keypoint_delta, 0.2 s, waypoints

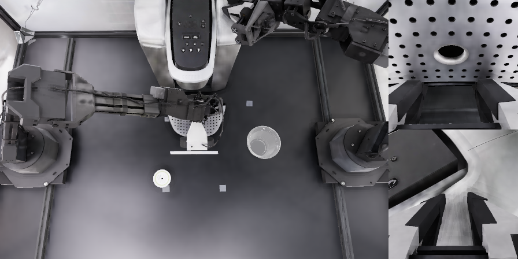R 75 461 409, -74 44 50, 55 -1 83, 21. L 0 758 310, -1 90 44, -100 0 -1, 40. Camera 785, -1 96 28, 100 1 0

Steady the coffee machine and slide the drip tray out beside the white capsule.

R501504500501507495506507502 L500495500486500501515500502
